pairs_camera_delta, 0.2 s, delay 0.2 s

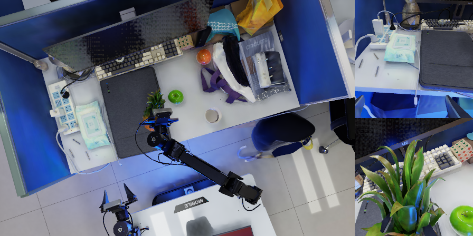R -93 -52 1301, -20 -91 37, 95 -10 28, 25. L -281 321 1348, -31 -91 27, 94 -33 -3, 88. Camera 1506, 0 -3 -100

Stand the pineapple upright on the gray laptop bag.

R: position x=-55 y=+15 z=-2 rotation rx=+16.0 ry=-1.1 rz=-10.4 grip=-25 | L: position x=+0 y=+0 z=+0
